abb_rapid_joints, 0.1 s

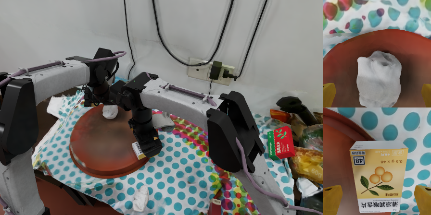R joints 52 134 121 -78 0 114, 276 52 81, -1 -1 -100, -88 -48 1, 79. L joints -17 112 87 -46 -7 -19, 432 198 100, 36 3 -93, 5 -100 -1, 92. Camera -97 -6 674, 66 1 -75, 1 -100 0
T_ROB_R: MoveAbsJ [52.3,134.4,121.2,-77.7,0.2,114.2], vmax, fine, tool0;
T_ROB_R: g_MoveTo 78.6;
T_ROB_L: MoveAbsJ [-17.4,112.0,86.8,-45.6,-7.4,-19.1], vmax, fine, tool0;
T_ROB_L: g_MoveTo 92.3;

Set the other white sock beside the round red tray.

T_ROB_R: MoveAbsJ [52.7,134.3,118.6,-75.3,0.2,114.5], vmax, fine, tool0;
T_ROB_R: g_MoveTo 77.5;
T_ROB_L: MoveAbsJ [-17.1,112.9,84.1,-43.7,-5.8,-17.2], vmax, fine, tool0;
T_ROB_L: g_MoveTo 92.4;
